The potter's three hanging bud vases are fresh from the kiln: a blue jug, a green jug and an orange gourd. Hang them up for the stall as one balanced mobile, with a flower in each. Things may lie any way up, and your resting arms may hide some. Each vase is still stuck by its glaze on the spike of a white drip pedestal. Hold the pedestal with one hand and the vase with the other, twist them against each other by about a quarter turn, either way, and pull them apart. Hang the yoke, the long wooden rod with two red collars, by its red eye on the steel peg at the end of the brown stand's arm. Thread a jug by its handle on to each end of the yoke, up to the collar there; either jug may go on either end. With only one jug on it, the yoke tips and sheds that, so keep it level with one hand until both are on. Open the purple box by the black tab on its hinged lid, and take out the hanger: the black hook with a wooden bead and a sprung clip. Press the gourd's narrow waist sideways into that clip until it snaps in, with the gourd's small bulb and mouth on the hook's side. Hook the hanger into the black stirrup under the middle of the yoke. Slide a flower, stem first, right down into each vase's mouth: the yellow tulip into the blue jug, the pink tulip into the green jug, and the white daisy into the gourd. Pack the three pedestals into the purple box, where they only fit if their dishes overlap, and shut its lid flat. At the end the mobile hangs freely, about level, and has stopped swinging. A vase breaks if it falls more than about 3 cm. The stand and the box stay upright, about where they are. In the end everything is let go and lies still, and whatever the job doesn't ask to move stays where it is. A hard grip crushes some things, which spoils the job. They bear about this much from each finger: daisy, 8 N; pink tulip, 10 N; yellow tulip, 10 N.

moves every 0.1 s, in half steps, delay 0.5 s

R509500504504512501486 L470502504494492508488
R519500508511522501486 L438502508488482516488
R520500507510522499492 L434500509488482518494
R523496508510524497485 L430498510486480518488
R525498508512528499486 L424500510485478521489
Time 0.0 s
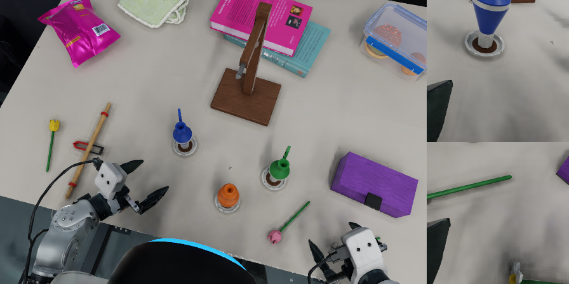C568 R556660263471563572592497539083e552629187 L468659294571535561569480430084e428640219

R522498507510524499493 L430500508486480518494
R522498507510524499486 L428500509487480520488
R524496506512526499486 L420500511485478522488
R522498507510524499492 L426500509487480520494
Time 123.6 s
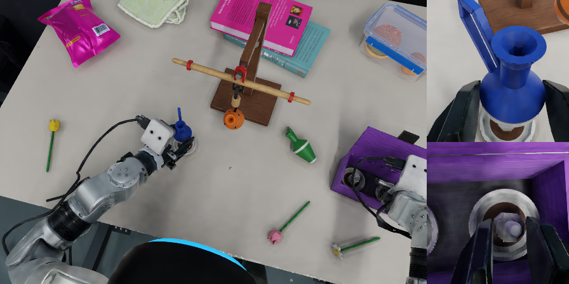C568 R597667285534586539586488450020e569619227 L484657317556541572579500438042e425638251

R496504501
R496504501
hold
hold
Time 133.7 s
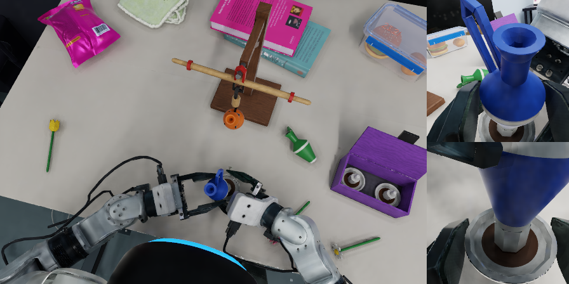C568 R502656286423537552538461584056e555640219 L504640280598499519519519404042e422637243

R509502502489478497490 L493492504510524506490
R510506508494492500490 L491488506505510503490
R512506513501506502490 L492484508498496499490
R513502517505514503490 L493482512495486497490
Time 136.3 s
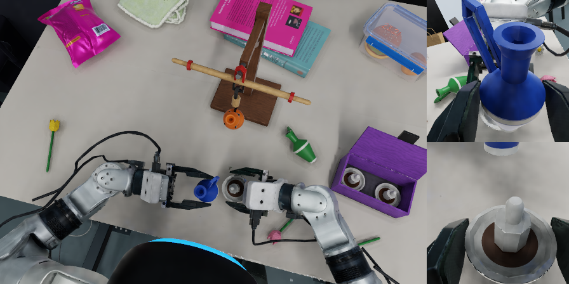C568 R507658285415547524512472595056e559636228 L498639278599507489488528405042e420632250

R531528523477518516490 L500500494
R521518517485514512490 L500500494
R513518511491510506490 L500502494
R506516509493506506490 L500502494
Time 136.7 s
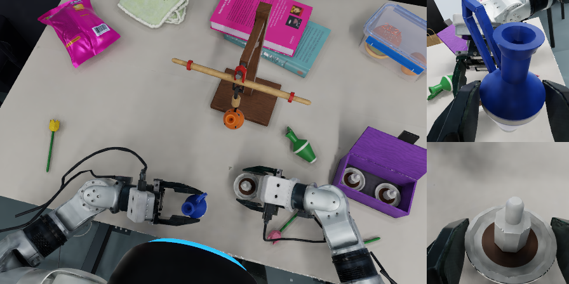C568 R513660287414544527521482596056e559636228 L494639271599506490488530405042e416629245

R506518507495504505490 L499502496
R503512505
R501510504
R499510502
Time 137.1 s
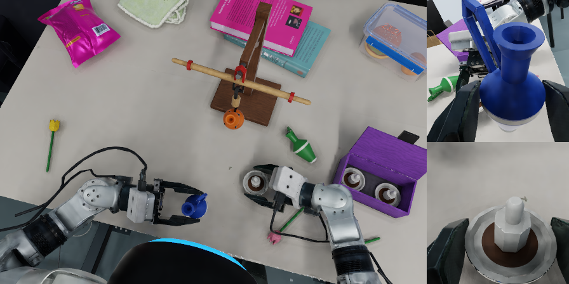C568 R518665290414540532533496594056e557637229 L494639271599506489488530406042e416629245

R499514502
R498514501498498501490
R496510501
R496506499
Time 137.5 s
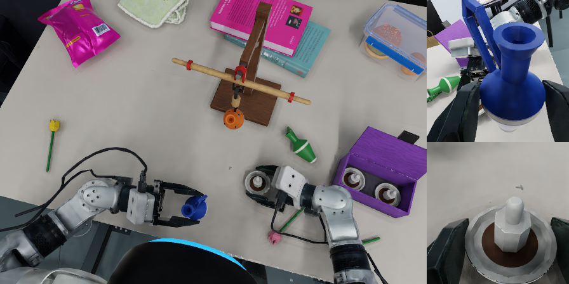C568 R519668291414539533536500593056e556638230 L494639270599507488487531406042e416629245

R496504499499498498516
R494502500500498500516
R494502500500498500512
R495502497
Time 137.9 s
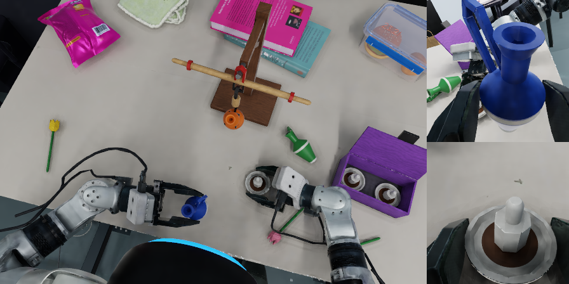C568 R520670291414538534537500593056e555639231 L494639270599507488487531406042e416629245

R495502497
R496502499
hold
hold
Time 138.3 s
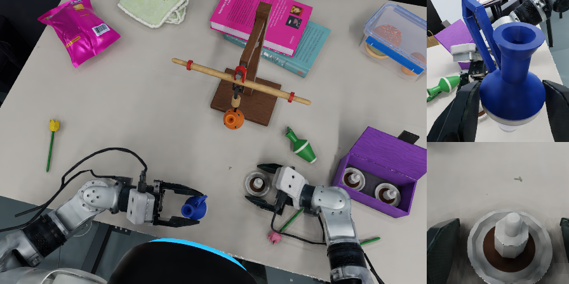C568 R520671292414538534537500593070e555639231 L494639270599507488487531406042e416629245

hold
hold
hold
R509470496
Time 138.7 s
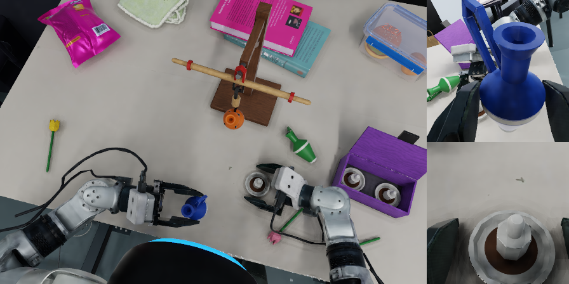C568 R519671291414538533536500593071e555639231 L494639270599507488487531406042e416629245

R517442493
R518430491499500498491
R514440492497502497492
R511462493493504487484
R507478496490506478488
R506490498486506469493
R503496497482506463500
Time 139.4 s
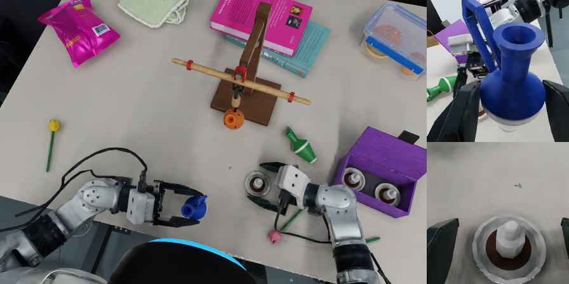C568 R521666291414540533536500593069e558637230 L494639270599507488487531406042e416629245

R507502496481508459488
R509506496481510459488
R509506496481510459494
R513508495481510458500
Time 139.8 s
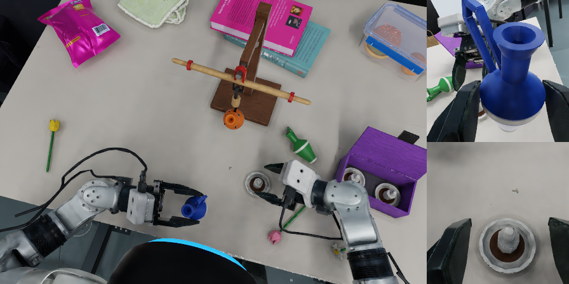C568 R523659290419550531537501593052e562632228 L494639270599507488487531406042e416629245

R515508494481510458500
R517508493481512458500
R515508494481512458500
R515506494481510458500
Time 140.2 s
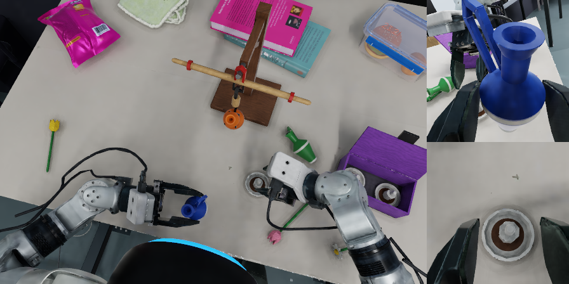C568 R522659290434570527540502592040e565626233 L494639270599507488487531406042e416629245

R515506496486508471500
R514506498494508485500
R511504501499506496500
R506498507
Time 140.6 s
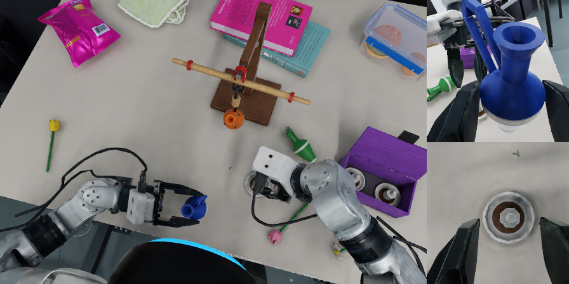C568 R523659289454586521543502590040e564621241 L494639270599507488487531406042e416629245

R506498507
R506498507
R504498507
R503498505
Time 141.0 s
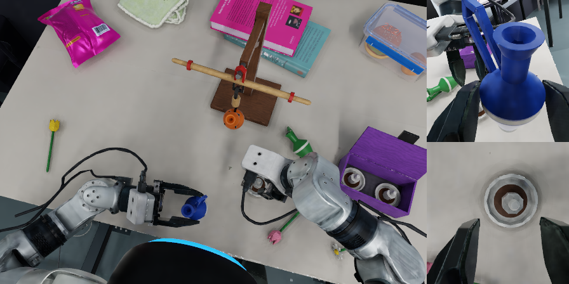C568 R524660288469594515546502589040e561618247 L494639270599507488487531406042e416629245

hold
hold
hold
R497516503
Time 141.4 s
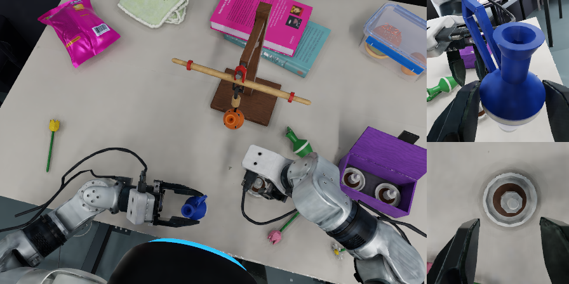C568 R525660288469594515547501588040e561618247 L494639270599507488487531406042e416629245

R493530506
R491536506
R493528504
R495522503500500500500
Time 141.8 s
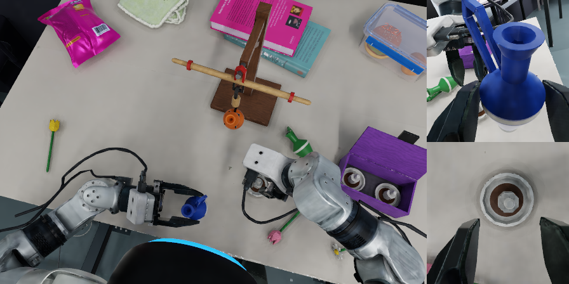C568 R525660288469594516547501588040e561618247 L494639270599507488487531406042e416629245

R495520503
R494520502
R494518502
R494518502
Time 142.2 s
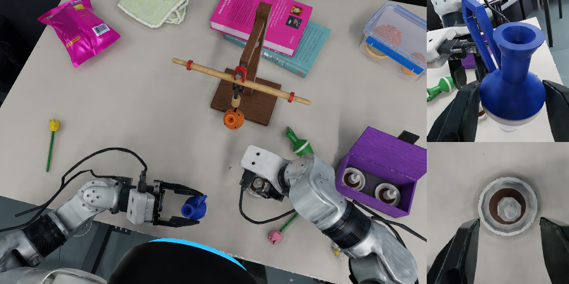C568 R524664289469594516548501588040e560621247 L494639270599507488487531406042e416629245

R494514500
R494512500
R496510499
R496508499498498501467
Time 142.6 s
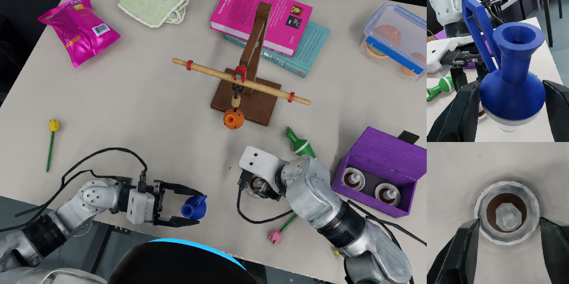C568 R523667290468593516548501588040e559622247 L494639270599507488487531406042e416629245

R497506497498498501467
R495504497498498501481
R495504497500498500489
R497504497498498501489
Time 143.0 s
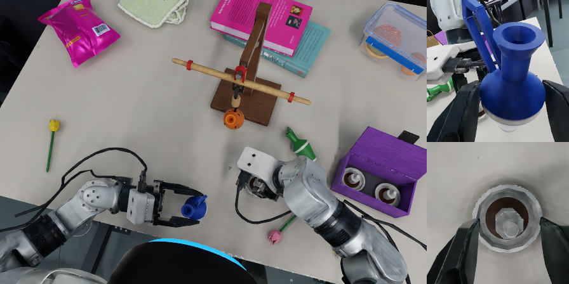C568 R523669291469593517548501588040e558623247 L494639270599507488487531406042e416629245

R497504497500498500489
R497504497
R497504497
R499504496
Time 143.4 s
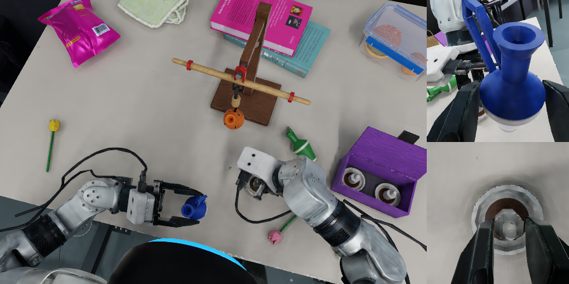C568 R523670291468593516548501588019e558624247 L494639270599507488487531406042e416629245

R499504496
R497504497
R499504496
R499504496
R499504496
R503476495
R507448496498502501490
R529428499498508501490
R547424504498514501490
R563440504498520501490
R567452503498520501490
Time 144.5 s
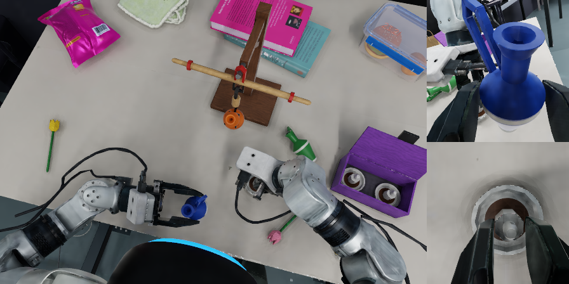C568 R523669291468593517548500588019e559623247 L494639270599507488487531406042e416629245

R563462504498520501490
R566466507498520501490
R570472508501522502490
R576476507501524502490
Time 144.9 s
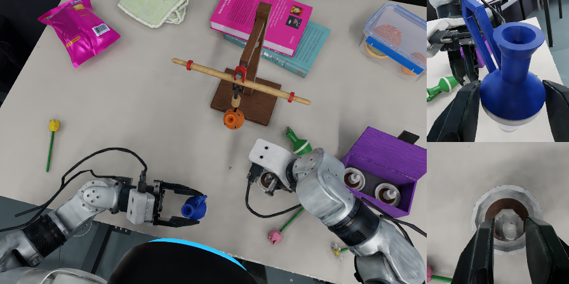C568 R529659291471594517553501585019e562617247 L494639270599507488487531406042e416629245

R578478506501526502490
R582482503500528500490
R578484504500528500490
R580484506502530499490
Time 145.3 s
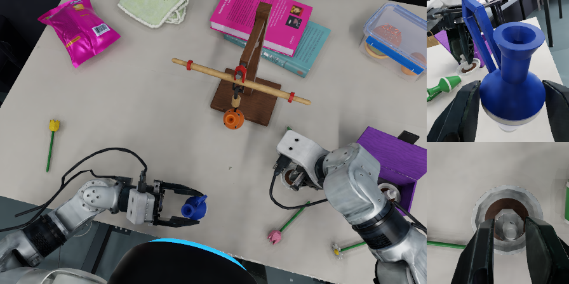C568 R541654291474595518563502578019e566611243 L494639270599507488487531406042e416629245

R584484505502534499490
R571484504504530499490
R569482503504532499490
R569478503504536499490
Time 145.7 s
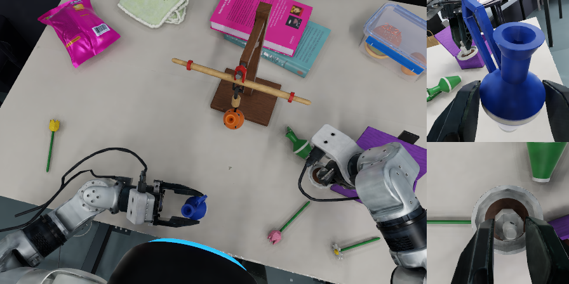C568 R555652291477595521574503567019e568608240 L494639270599507488487531406042e416629245

R554482502504528499490
R549482499506530498490
R548482500506534498490
R541484498504528499490
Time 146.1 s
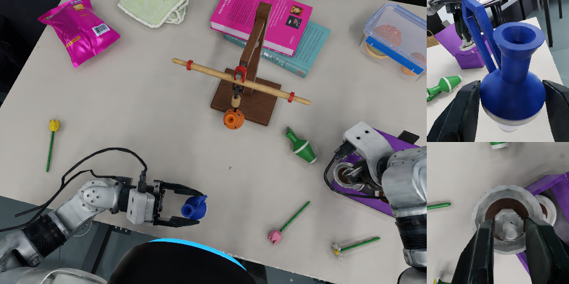C568 R567651291482595524585503553019e569607238 L494639270599507488487531406042e416629245

R534494497504530501490
R531498498506530500490
R526498497506530500490
R516502498505522503490
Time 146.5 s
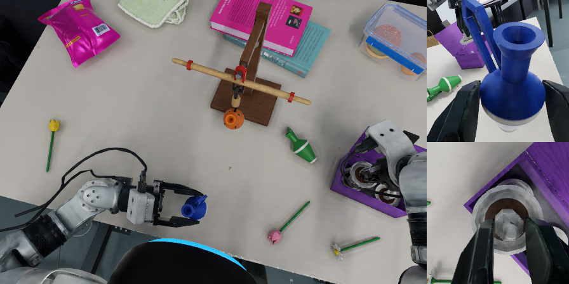C568 R576650291486595528592502538019e569606238 L494639270599507488487531406042e416629245

R510506499505518503490
R510508497504516501490
R510506497504516501490
R508504500506516500490
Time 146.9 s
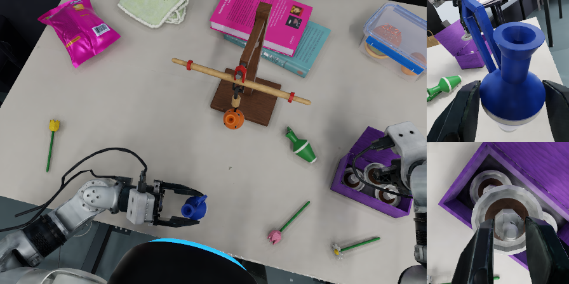C568 R582650290492595531598501521019e569607238 L494639270599507488487531406042e416629245

R506504500506514500490
R504500501504508501490
R503494503
R501492504
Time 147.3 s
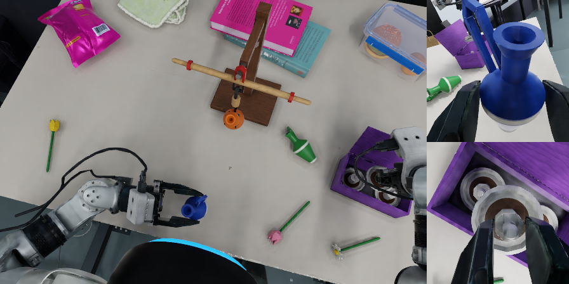C568 R584652290496594533599501510019e569609237 L494639270599507488487531406042e416629245

R501492504
R501492504
R501494502
R501494502
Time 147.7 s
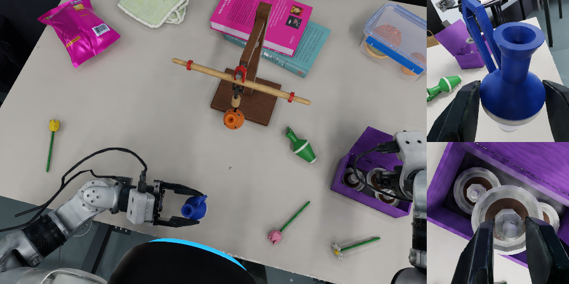C568 R585654289498594534600501504019e569611237 L494639270599507488487531406042e416629245

R502496501
R502496501
hold
hold
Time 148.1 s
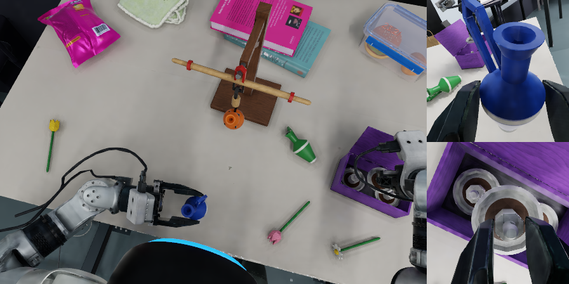C568 R585654289498594535600501503019e569611237 L494639270599507488487531406042e416629245

hold
R503516497
R505532497501502502490
R503542497
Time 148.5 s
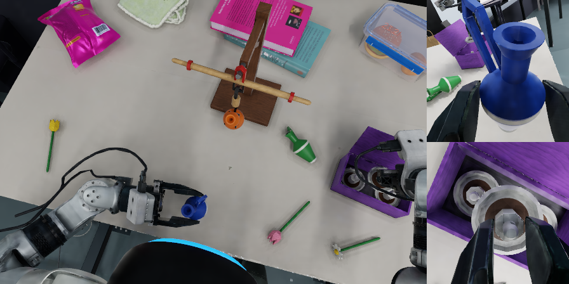C568 R585653290498594535600501503019e569611237 L494639270599507488487531406042e416629245

R499540502
R499530502
R499526502
R500524500
R498522501
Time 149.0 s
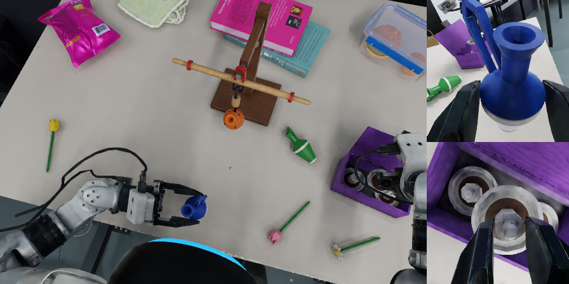C568 R586656289498594535600501503019e569612236 L494639270599507488487531406042e416629245

R500518500
R500518500
R499520498
R499518498
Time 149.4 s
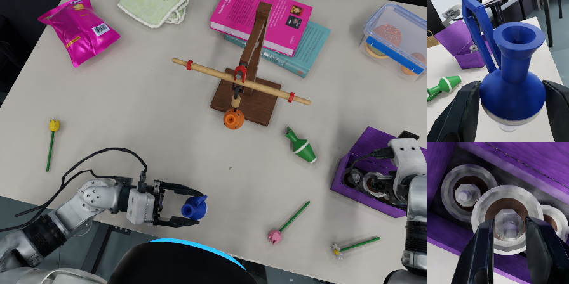C568 R586661289497594535600502503019e568615236 L494639270599507488487531406042e416629245

R499514498
R500510500
R499508498500500500514
R499506498500500500510
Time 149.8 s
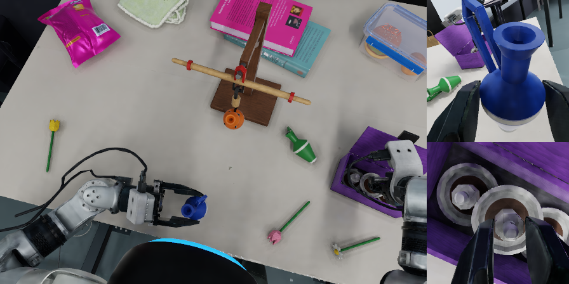C568 R586664289497593536600502503019e568616236 L494639270599507488487531406042e416629245

R498504499500500500507
R498504499
R498504499
hold
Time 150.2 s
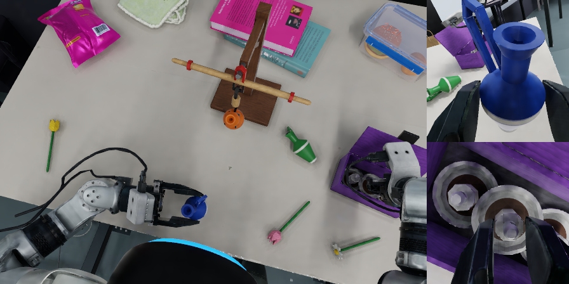C568 R586666289497593536600502503020e567617236 L494639270599507488487531406042e416629245

hold
hold
hold
hold
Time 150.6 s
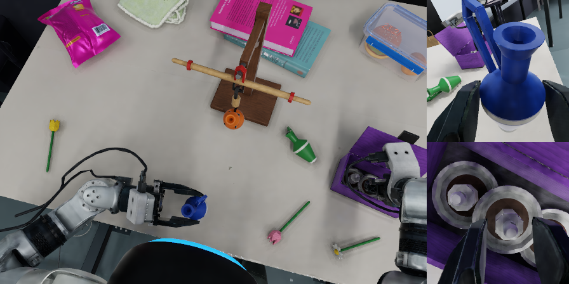C568 R586666289497593536600502503029e568617236 L494639270599507488487531406042e416629245

R500468500
R500436500502500499500
R501426504510502497500
R499436504516504498500
R498452509526506497511
R503462510534510495511
R502468516542510493506
R502468522547510492500
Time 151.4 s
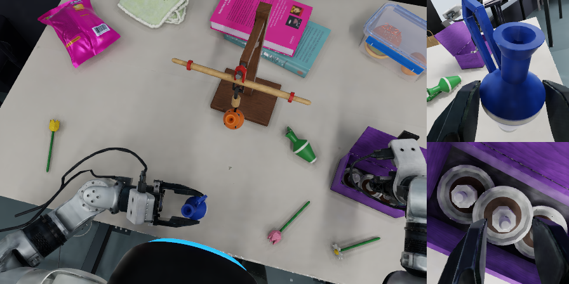C568 R587660289499593537600500502029e568616235 L494639270599507488487531406042e416629245

R506464521549512489500
R508462521551512489500
R509462520549512489500
R509464518548512487500
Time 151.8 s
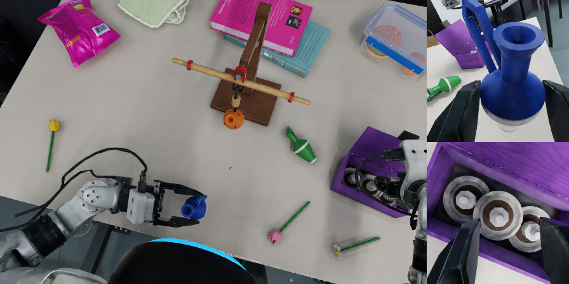C568 R587654289503587549600498497039e569618230 L494639270599507488487531406042e416629245

R508466516548512487510
R510468514548512485510
R510468514546512486506e466536472
R510468514546510486500e464532474
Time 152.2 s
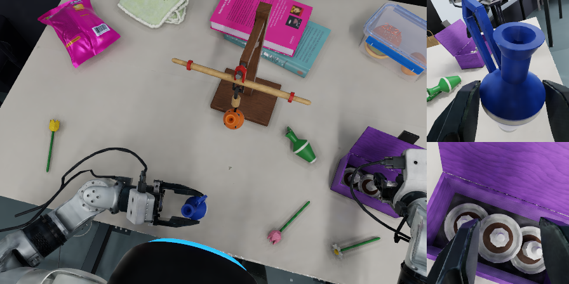C568 R587652291511572569599495489039e566628223 L494639270599507488487531406042e416629245

R504470514546510486500
R502474514546510488500
R504476509544512486500
R504476509544510486500
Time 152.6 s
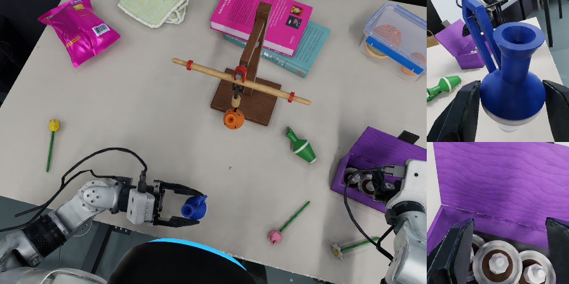C568 R588649293521550584598494479049e559637218 L494639270599507488487531406042e416629245

R503478510544510486500
R500480508544510486500
R498478509544510486500
R496476509544510486500
